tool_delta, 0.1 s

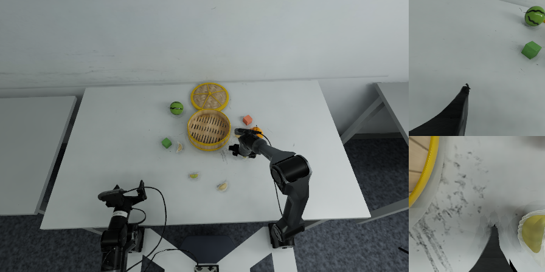R 170 976 485, 4 98 20, 99 -1 -17, 55. L -313 867 293, -4 39 92, 98 -18 12, 100. Camera 996, -1 86 52, 100 2 0

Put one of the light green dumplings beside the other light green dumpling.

R498504507499499499499
